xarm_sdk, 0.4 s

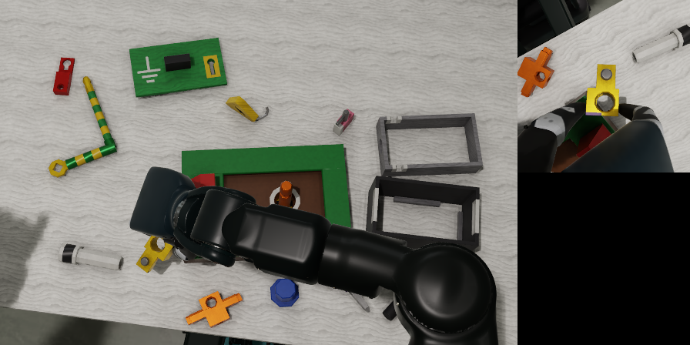R 399 156 98, -10 8 -99, 44 90 3, 32, tips -6 66 201, 0 115 198, -12 80 139, -35 88 135, -57 99 133. L 345 359 224, 16 -29 -94, 96 -16 21, 48, tips -17 71 180, -7 172 173, 5 111 123, 28 117 119, 51 127 115. Camera 196 -3 1006, 33 5 -94, 14 -99 0
right.set_servo_cartesian([398.8, 155.8, 98.4, 178.2, -7.2, 153.9])
right.set_gripper_position(289)
right.move_thumb(-6.0, 65.9, 200.7)
right.move_index(0.3, 114.5, 197.6)
right.move_middle(-12.1, 80.1, 138.5)
right.move_ring(-34.9, 88.4, 134.6)
right.move_little(-57.3, 99.3, 133.4)
left.set_servo_cartesian([344.9, 359.2, 224.5, 167.2, 14.9, 77.4])
left.set_gripper_position(428)
left.move_thumb(-16.6, 71.4, 179.6)
left.move_index(-7.4, 171.8, 173.0)
left.move_middle(4.9, 111.1, 123.3)
left.move_ring(28.0, 117.3, 118.8)
left.move_little(51.3, 127.2, 115.1)

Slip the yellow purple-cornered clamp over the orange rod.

right.set_servo_cartesian([441.4, 90.4, 158.2, 174.7, -15.2, 139.0])
right.set_gripper_position(0)
left.set_servo_cartesian([344.8, 359.1, 224.4, 167.2, 14.9, 77.3])
left.set_gripper_position(469)
left.move_thumb(-16.4, 72.0, 179.9)
